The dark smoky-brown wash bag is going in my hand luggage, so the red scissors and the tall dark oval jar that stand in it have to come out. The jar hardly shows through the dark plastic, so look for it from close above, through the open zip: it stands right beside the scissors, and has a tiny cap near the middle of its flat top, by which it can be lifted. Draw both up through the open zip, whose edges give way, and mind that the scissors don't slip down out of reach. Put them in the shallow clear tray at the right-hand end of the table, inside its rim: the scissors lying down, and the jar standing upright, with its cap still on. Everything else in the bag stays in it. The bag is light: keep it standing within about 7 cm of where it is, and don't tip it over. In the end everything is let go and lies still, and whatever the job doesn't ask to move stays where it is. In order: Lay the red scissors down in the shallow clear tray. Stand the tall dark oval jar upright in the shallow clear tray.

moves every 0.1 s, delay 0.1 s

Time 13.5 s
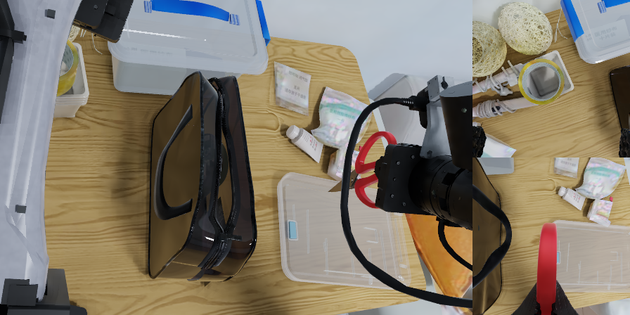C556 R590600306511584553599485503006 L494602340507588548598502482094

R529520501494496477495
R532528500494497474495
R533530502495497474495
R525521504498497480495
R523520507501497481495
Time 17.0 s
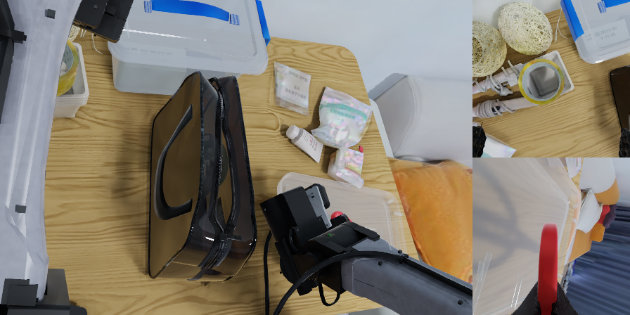C556 R622663307576549543543413523006 L494602340507588548598502482094

hold
hold
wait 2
R501499499499500499514
R501499499499500500512
R500499500500500500509
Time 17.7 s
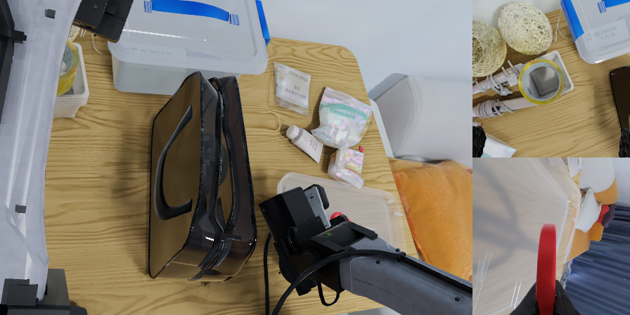C556 R622663307577548542542412523012 L494602340507588548598502482094

R500500499
R501500500
R501500499
R500500499499500499515
R500499500500500500515
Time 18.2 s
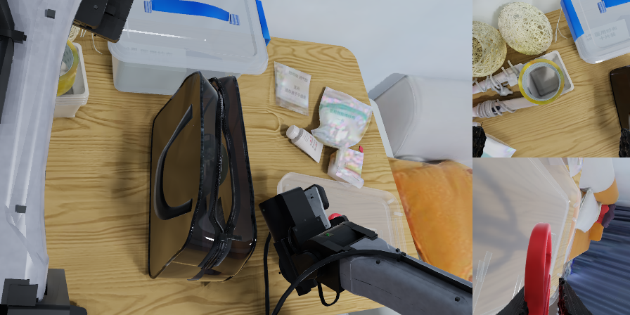C556 R622663306577548542542412523020 L494602340507588548598502482094

R500499500500500500509
hold
hold
hold
R500499500500500500516
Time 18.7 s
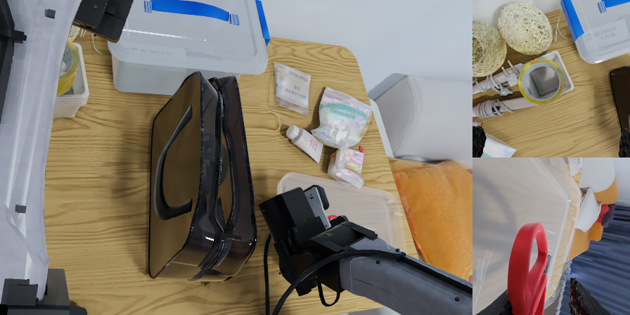C556 R622663306577548542542412524032 L494602340507588548598502482094

R500499500500500500516
R500499501500500500509
hold
hold
hold
